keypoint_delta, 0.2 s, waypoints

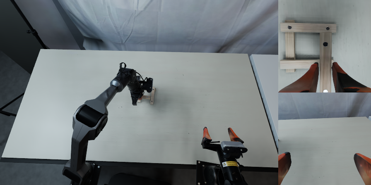R 339 696 127, 4 30 95, 100 6 -6, 99. L 0 813 344, 24 97 -4, -12 -2 -99, 18. Camera 872, -1 91 41, 100 1 0

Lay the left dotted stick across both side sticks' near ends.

R500500500 L502494498507499517503498481
